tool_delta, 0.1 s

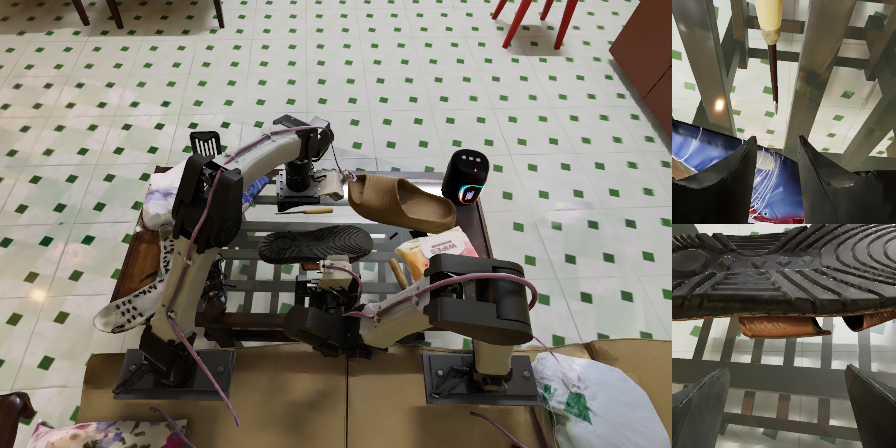R -21 802 363, -15 29 95, 98 14 11, 80. L -118 796 570, -8 100 4, 7 5 -100, 28. Camera 948, 1 84 54, 100 -2 0

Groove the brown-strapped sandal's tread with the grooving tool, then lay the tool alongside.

R500500500500500500501 L502496480505504500500
